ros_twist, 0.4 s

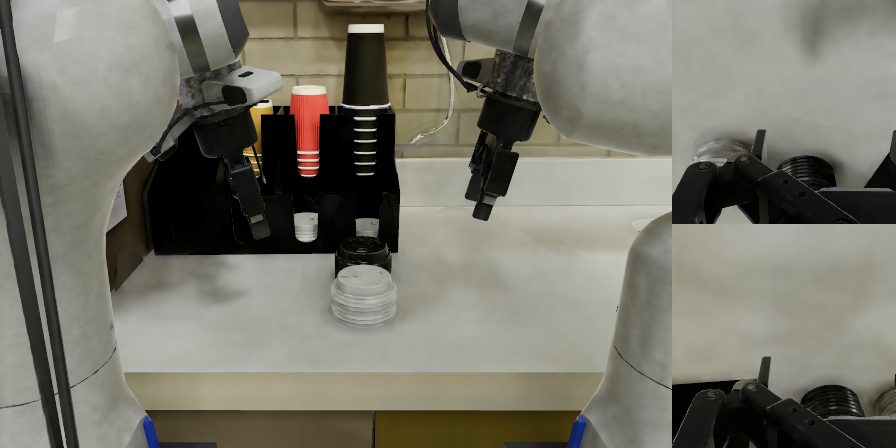R 440 -179 102, 3 24 -97, -100 9 0, 87. L 385 132 98, 8 -23 -97, 96 27 2, 87. Camera -322 14 352, 94 1 -34, 1 -100 -1

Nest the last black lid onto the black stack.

right_twist: {linear: {x: 0.000, y: 0.000, z: 0.000}, angular: {x: 0.00, y: 0.00, z: 0.00}}
right_gripper: {position: 0.088}
left_twist: {linear: {x: 0.002, y: -0.002, z: 0.000}, angular: {x: 0.00, y: 0.00, z: 0.00}}
left_gripper: {position: 0.088}
